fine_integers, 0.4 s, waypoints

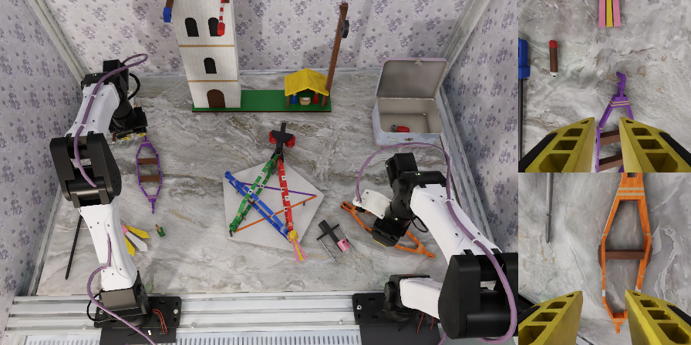R 177 -301 58, 0 0 -100, 82 -58 0, 40. L 471 365 72, 14 6 -99, 28 -96 -2, 21. Camera -152 2 953, 49 1 -87, -1 -100 -2
17671,-30096,5774,27879,14453,73,3996,47122,36455,7226,-30606,-4410,-2266,2148

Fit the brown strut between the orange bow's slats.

17651,-30104,5774,27876,14456,58,3978,49550,41613,6180,-30953,-2703,-3596,2210
